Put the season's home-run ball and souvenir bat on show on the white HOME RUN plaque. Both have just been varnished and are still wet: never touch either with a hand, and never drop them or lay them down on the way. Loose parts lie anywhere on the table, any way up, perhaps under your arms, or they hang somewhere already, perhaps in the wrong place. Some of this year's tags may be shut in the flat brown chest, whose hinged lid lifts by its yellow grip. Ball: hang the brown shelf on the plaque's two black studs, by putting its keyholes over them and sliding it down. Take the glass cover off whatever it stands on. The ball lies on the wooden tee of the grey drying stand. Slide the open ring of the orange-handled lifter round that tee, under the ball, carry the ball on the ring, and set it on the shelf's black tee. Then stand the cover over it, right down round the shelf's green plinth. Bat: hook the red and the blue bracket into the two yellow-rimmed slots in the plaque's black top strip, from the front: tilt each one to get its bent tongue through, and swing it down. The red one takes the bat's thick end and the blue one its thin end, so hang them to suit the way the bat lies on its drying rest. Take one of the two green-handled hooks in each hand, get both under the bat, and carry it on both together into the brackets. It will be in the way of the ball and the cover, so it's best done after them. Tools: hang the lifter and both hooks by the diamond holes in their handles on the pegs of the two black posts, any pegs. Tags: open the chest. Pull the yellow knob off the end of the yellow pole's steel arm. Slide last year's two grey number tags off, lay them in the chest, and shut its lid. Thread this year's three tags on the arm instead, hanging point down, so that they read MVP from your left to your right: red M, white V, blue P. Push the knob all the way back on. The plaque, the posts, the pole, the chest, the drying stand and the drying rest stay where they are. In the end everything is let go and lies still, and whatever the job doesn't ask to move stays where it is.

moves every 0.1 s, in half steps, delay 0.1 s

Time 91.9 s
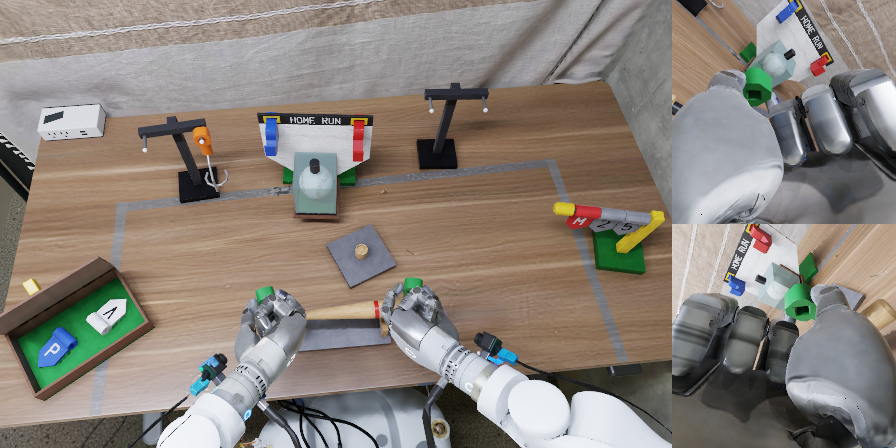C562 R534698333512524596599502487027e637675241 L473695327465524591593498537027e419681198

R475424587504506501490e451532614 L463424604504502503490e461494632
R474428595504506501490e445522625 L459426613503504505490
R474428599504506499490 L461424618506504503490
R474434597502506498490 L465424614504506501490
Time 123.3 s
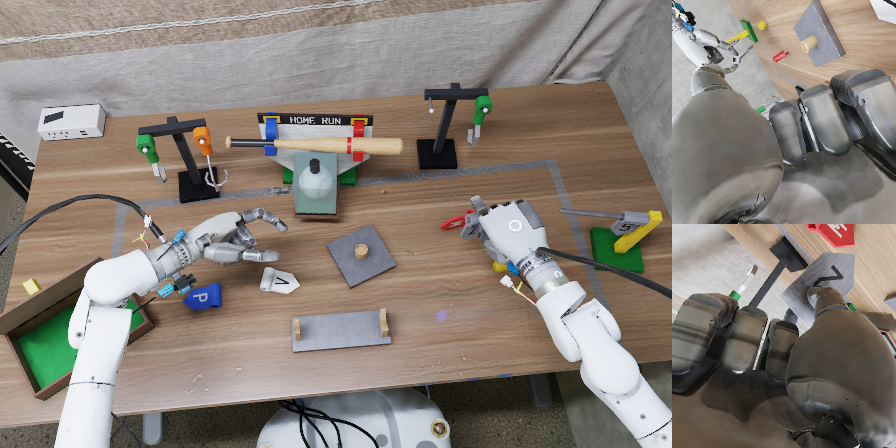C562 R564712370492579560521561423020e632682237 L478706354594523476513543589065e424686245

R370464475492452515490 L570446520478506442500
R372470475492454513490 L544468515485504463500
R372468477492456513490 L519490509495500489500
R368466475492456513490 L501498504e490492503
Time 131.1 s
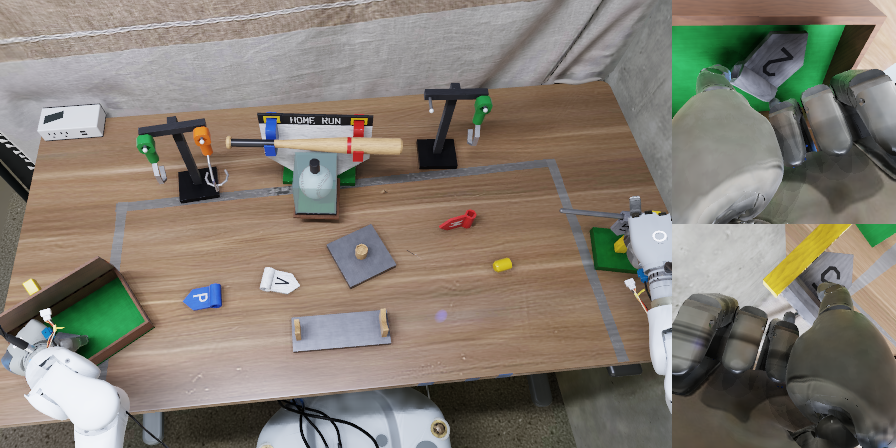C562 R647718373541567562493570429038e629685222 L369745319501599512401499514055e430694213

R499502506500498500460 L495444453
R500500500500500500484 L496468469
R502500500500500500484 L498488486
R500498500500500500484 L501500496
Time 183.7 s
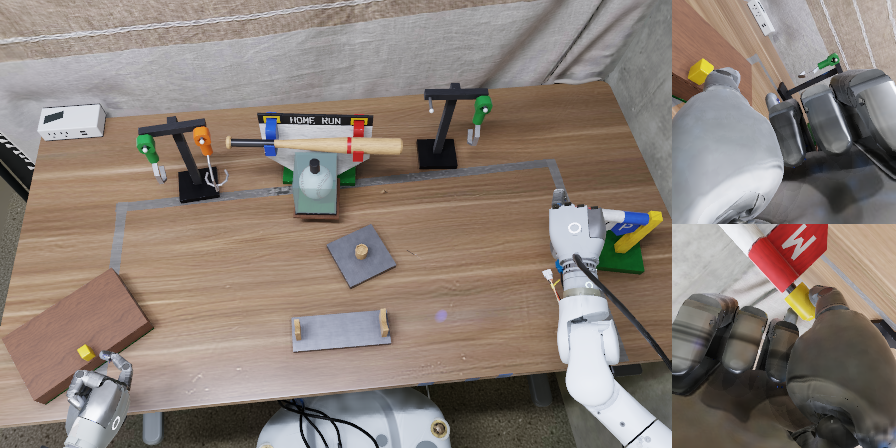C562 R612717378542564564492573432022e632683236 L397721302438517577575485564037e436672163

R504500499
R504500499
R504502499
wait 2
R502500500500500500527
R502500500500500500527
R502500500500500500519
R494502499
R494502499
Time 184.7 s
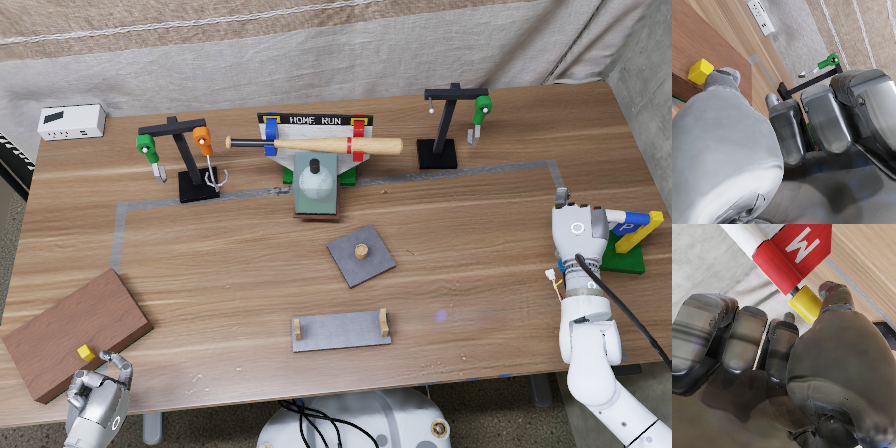C562 R613717378543564563492573432041e632682236 L397721302438517577575485564037e436672163

R494502501
R494502499
R496500501
R496498501
R482468483
R469440463502498500500
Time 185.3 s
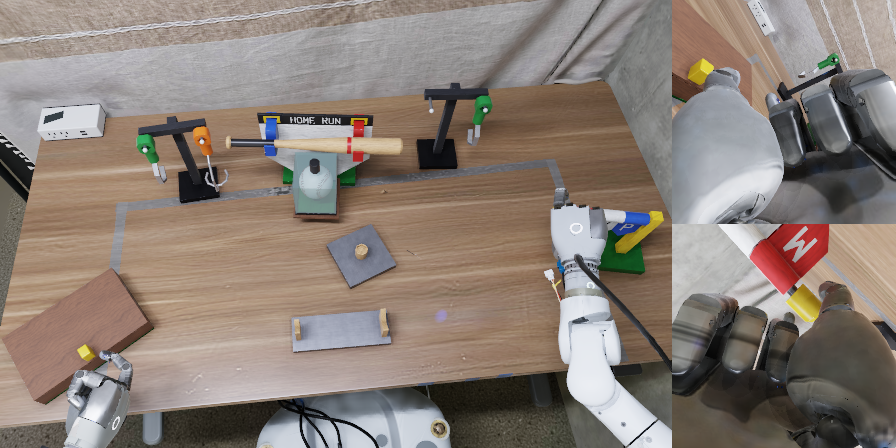C562 R612716376543565563492572431041e633681235 L397721302438517577575485564037e436672163

R464420452
R471426449500502500500
R484454469
R492482489
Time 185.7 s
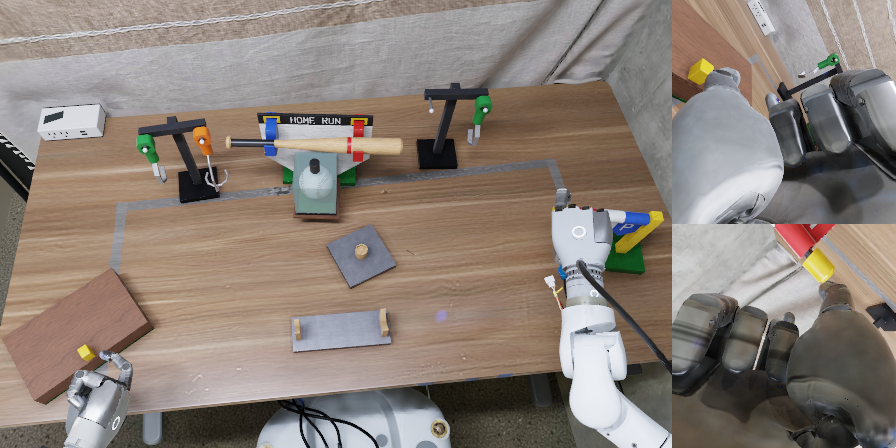C562 R606702368543564564492573432041e637677232 L397721302438517577575485564037e436672163

hold
hold
hold
hold
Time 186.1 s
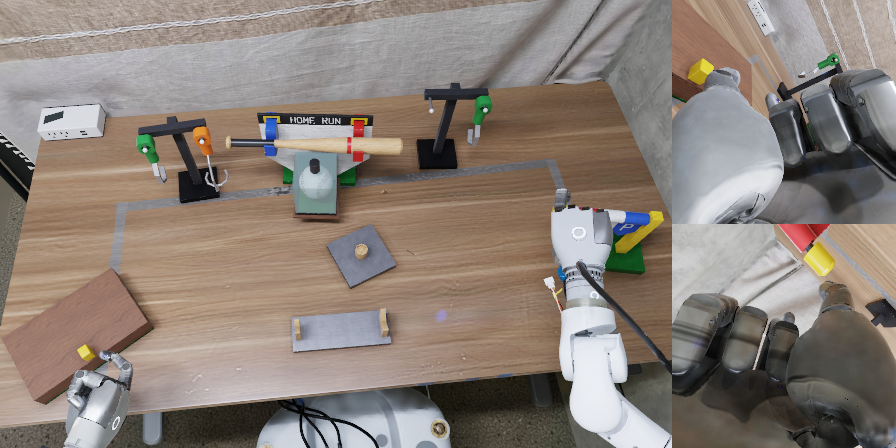C562 R606703368543564564492573432041e637676232 L397721302438517577575485564037e436672163

hold
hold
hold
hold
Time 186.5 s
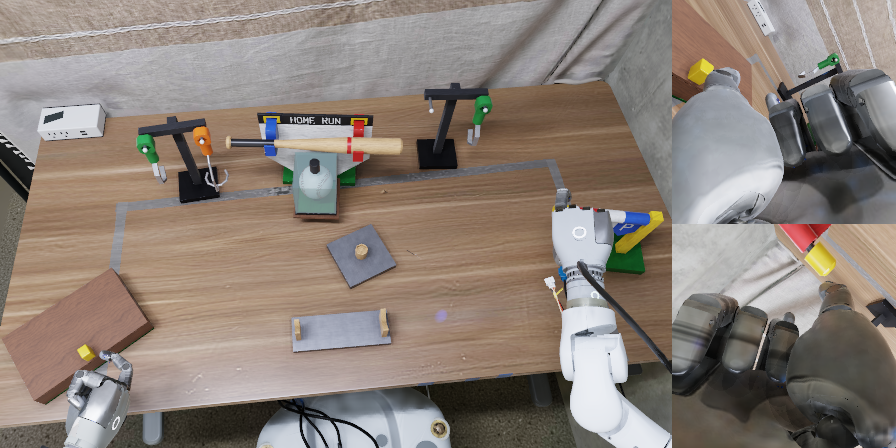C562 R606702368543564564492573432041e637676232 L397721302438517577575485564037e436672163

hold
hold
hold
hold
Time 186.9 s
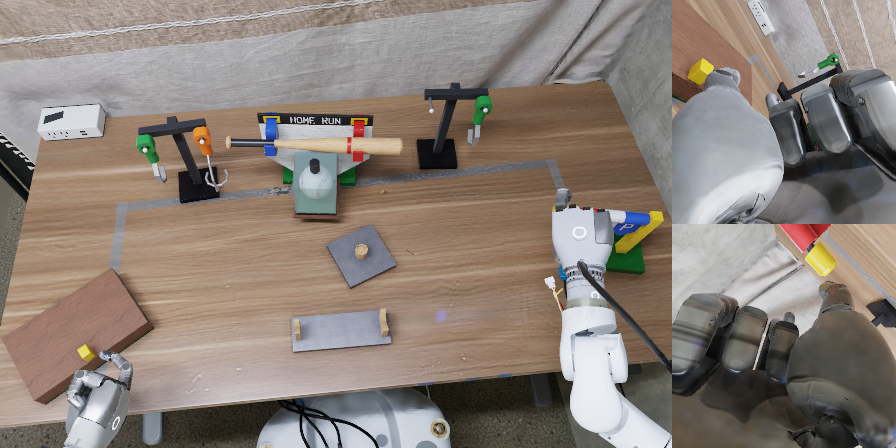C562 R606702368543564564492573432041e637676232 L397721302438517577575485564037e436672163

hold
hold
hold
hold
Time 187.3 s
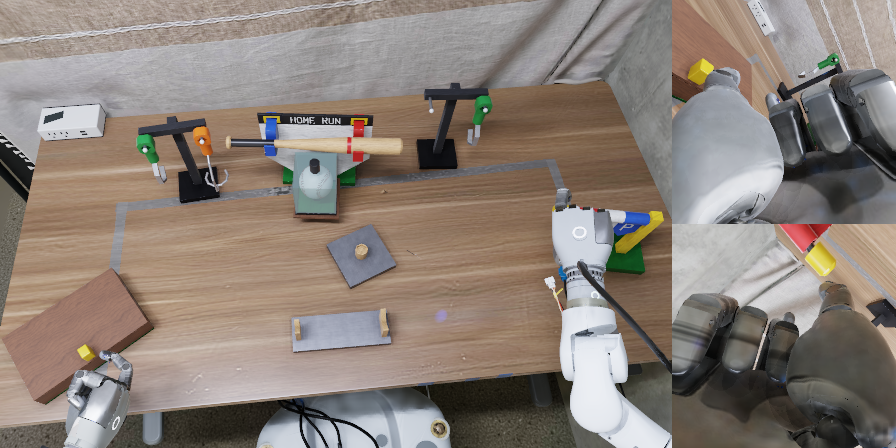C562 R606702368543564564492573432041e637676232 L397721302438517577575485564037e436672163

done
